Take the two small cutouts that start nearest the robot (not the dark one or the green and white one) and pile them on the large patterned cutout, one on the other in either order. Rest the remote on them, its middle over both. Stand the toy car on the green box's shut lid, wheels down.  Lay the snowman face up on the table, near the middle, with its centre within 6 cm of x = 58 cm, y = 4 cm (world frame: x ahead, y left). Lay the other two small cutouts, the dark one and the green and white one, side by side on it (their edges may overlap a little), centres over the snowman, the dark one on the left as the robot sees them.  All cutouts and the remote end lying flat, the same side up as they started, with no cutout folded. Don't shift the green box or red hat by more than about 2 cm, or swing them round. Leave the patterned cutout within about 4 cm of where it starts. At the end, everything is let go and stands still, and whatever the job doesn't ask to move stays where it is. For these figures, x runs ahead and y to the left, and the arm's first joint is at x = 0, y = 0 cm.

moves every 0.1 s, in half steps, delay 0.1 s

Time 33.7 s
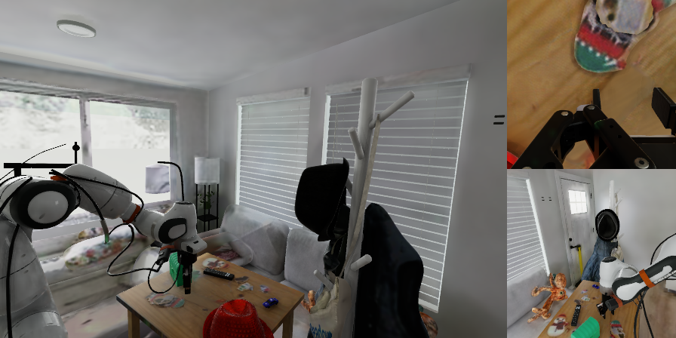C507 R440648489501600504485496599055e374537397

R570508579490532503500
R554510558490522503500
R549510562490522503500
R549510568490524503500
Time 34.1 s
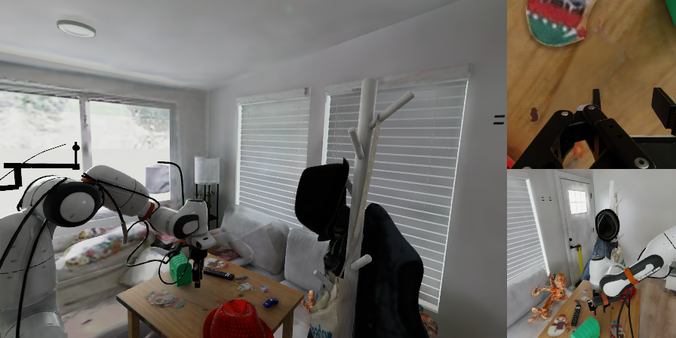C507 R447649499500600504499496600055e382539406

R551506578490526501500
R543508561490520501500
R544512565488520501500
R547512568488524501500
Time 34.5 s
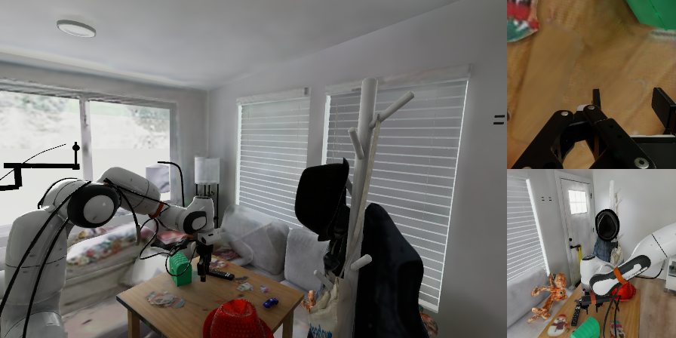C507 R451648510500600504511496599055e389542414

R550512574490526501500
R545512561490520501500
R543514553490518501500
R542514543490516501500
